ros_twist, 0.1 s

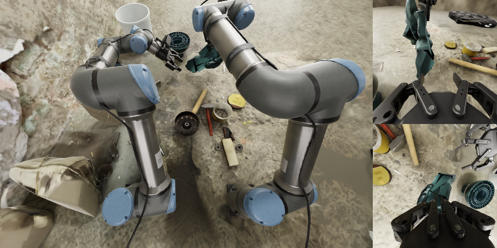R 794 -118 220, 11 14 -98, 57 81 18, 10. L 760 49 124, -11 -80 -59, -99 8 8, 79. Camera 77 14 769, 40 0 -92, 0 -100 0

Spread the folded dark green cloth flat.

right_twist: {linear: {x: 0.002, y: -0.005, z: 0.001}, angular: {x: 0.00, y: 0.04, z: 0.20}}
right_gripper: {position: 0.000}
left_twist: {linear: {x: 0.000, y: -0.002, z: 0.010}, angular: {x: 0.06, y: 0.02, z: -0.10}}
left_gripper: {position: 0.079}
